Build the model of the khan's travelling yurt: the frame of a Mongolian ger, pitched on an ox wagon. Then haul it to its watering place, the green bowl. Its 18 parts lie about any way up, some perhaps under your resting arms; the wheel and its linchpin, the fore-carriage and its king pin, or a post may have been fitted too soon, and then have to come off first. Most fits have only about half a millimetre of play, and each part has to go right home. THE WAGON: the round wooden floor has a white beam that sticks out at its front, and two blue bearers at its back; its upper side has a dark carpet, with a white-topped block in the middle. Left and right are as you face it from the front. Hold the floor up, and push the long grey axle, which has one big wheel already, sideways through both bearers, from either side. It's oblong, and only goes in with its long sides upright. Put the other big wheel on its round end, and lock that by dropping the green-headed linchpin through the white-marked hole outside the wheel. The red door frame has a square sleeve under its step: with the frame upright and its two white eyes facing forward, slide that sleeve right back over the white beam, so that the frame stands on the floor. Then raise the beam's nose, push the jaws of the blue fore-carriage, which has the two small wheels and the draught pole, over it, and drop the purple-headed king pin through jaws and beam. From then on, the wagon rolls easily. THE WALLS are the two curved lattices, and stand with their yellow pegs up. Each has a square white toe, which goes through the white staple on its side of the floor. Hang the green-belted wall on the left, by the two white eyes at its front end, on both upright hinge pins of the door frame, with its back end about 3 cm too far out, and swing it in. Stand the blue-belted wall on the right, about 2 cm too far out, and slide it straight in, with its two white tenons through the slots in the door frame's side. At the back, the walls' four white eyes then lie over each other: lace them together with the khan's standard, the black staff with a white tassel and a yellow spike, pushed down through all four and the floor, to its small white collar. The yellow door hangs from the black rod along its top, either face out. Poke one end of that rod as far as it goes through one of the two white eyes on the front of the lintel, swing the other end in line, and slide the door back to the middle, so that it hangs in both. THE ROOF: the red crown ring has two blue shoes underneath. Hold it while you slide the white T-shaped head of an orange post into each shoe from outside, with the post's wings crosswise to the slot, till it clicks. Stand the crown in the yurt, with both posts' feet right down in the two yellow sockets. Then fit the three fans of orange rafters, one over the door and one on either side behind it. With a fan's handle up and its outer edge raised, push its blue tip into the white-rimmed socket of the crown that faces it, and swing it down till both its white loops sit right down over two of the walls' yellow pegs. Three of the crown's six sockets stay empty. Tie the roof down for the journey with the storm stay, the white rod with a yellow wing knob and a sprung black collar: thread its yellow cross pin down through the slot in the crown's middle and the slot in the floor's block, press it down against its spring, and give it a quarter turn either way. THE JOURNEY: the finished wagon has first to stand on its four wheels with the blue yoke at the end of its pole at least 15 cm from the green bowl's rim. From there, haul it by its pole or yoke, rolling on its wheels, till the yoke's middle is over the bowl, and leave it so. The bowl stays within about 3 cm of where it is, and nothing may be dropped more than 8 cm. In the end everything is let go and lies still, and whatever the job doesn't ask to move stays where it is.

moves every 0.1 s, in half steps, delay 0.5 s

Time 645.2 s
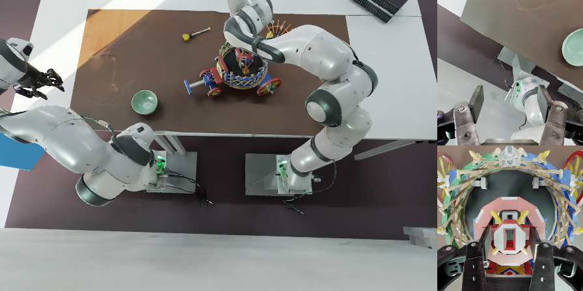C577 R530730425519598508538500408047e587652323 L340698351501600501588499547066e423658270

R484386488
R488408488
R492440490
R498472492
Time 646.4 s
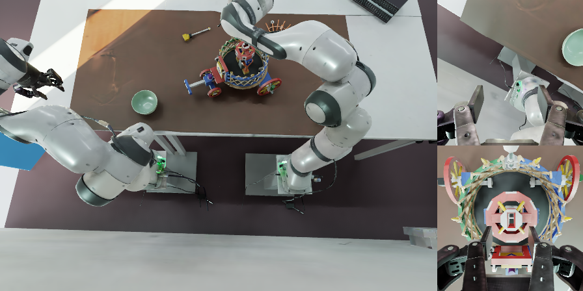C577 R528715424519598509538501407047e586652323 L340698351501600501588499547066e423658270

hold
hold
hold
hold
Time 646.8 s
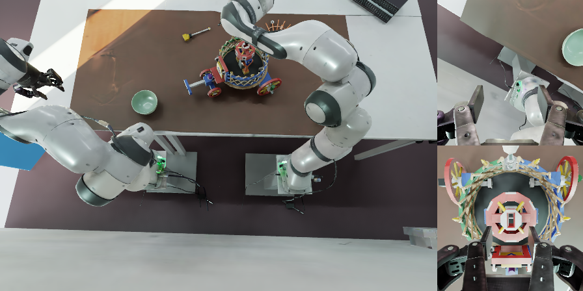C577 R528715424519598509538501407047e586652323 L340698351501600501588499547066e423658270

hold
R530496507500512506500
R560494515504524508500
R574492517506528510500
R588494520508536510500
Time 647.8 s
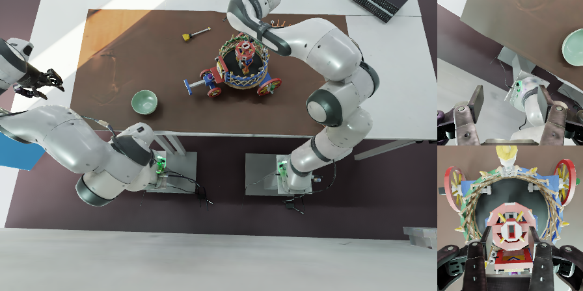C577 R537713427516599507528502404047e589651322 L340698351501600501588499547066e423658270

R582514514512540512500
R586516516512542512500
R578516512510540510500
R582520514510540512495
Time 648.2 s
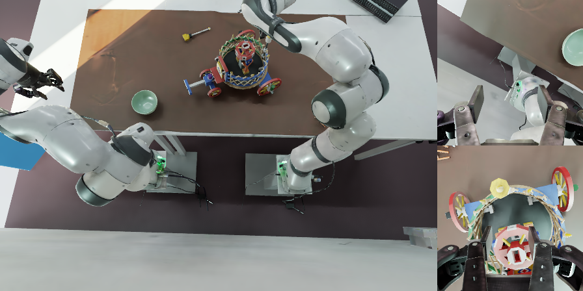C577 R548712430513599507513506401047e592649319 L340698351501600501588499547066e423658270

R582522516512542512495
R574522513512538510495
R580524514512540510500
R580526514512542512500
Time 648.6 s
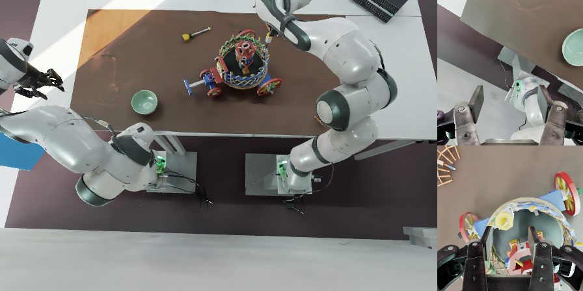C577 R560713434509599509495509401047e595648316 L340698351501600501588499547066e423658270

R574526511510540512500
R578530514510540512500
R582532516510540512500
R576532514512538510500
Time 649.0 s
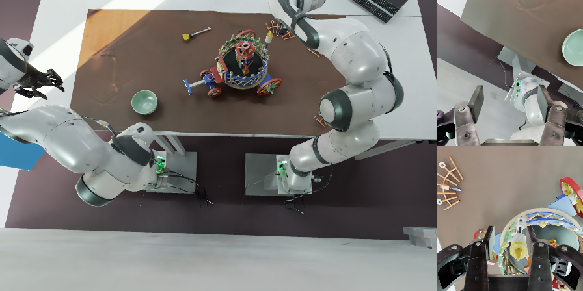C577 R572715437506599510478512403042e598648315 L340698351501600501588499547066e423658270

R578534514512540510500
R578538514512540510500
R572536513510540510500
R576540514510540512500
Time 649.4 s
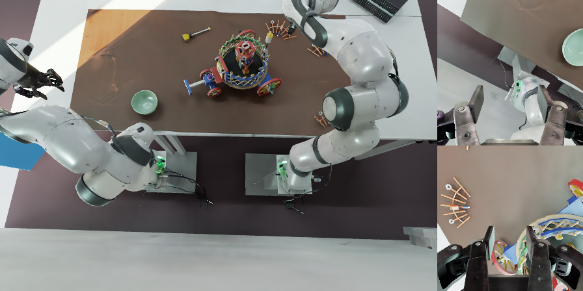C577 R584719440503599513460513409042e600647314 L340698351501600501588499547066e423658270

R576542518510540512500
R574544519510538510500
R576550522510540510500
R576556526510540510500
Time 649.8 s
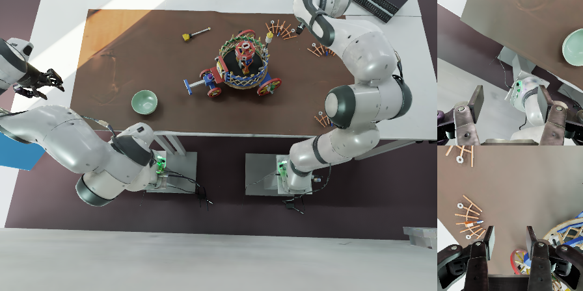C577 R596723444501599516445514418042e602647314 L340698351501600501588499547066e423658270

R575560530508540510500
R577562530508540510500
R577564532508540510500
R577564532508540510500
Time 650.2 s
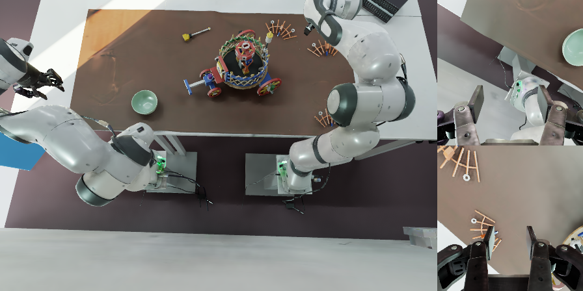C577 R608727446499598519431513429042e604647315 L340698351501600501588499547066e423658270

R577566532508538510500
R577568532508538510500
R577568532508538508500
R556554523506530506500
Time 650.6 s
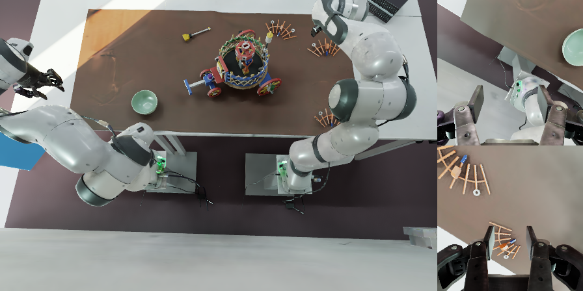C577 R620734449498597523419512443042e605648318 L340698351501600501588499547066e423658270

R554554523506530506500
R556556525506532506500
R567562527508536508500
R556552523506528504500
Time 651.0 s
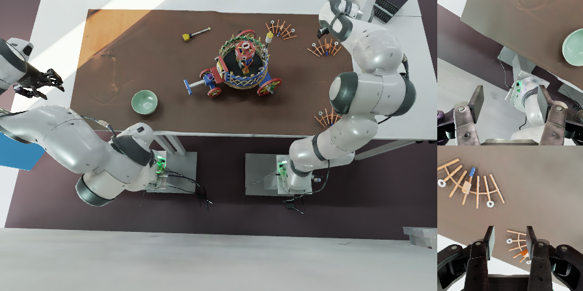C577 R632743452496596526410508457042e607650323 L340698351501600501588499547066e423658270

R558560525506528504500
R555562529506528504500
R557564533506530506500
R549556531504524504500
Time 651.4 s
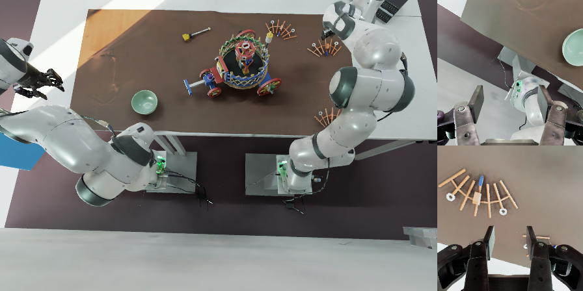C577 R640749455496596529405505470042e609652327 L340698351501600501588499547066e423658270

R541554533504520502500
R531548533504516500500
R525544533504514500500
R521540530502512500500
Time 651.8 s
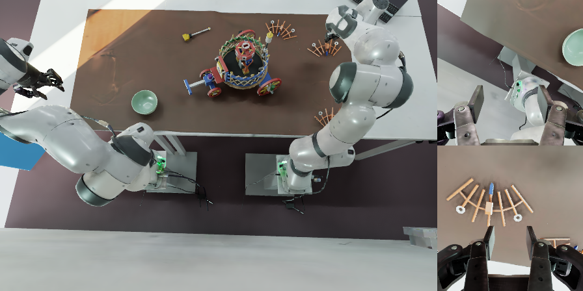C577 R647757456496595531402502481042e611654332 L340698351501600501588499547066e423658270

R519534528502510500500
R517528526502510498500
R518526524504510498500
R516526524504510498500
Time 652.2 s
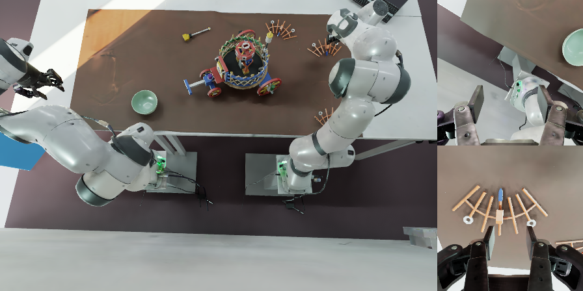C577 R652764459497595532401501488042e612657337 L340698351501600501588499547066e423658270

R516526522504510498500
R514524522502508498500
R512520520502508498500
R510514520502506498500
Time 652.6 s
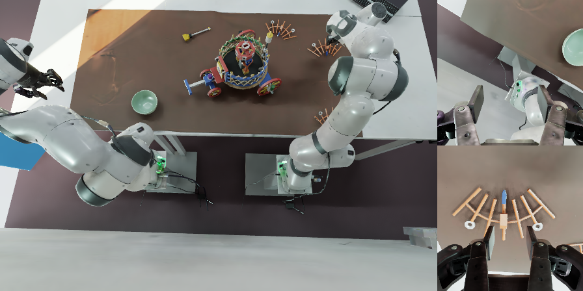C577 R654768460497594533400500491042e613659340 L340698351501600501588499547066e423658270

R508510518502506498500
R508508518502506498500
R506508516502506498500
R506510516502506498500
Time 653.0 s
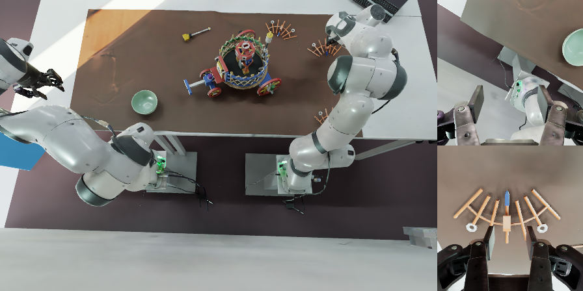C577 R655770461497594533400500492042e613660342 L340698351501600501588499547066e423658270

R506510514
R504508510
R500504506
R498500504
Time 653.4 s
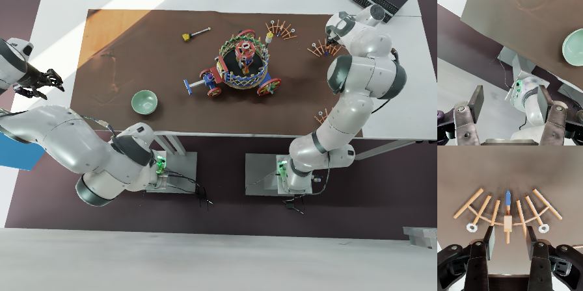C577 R655770461498594533400500492042e613661342 L340698351501600501588499547066e423658270

R496496500
R496496498
R498496496
R500498496
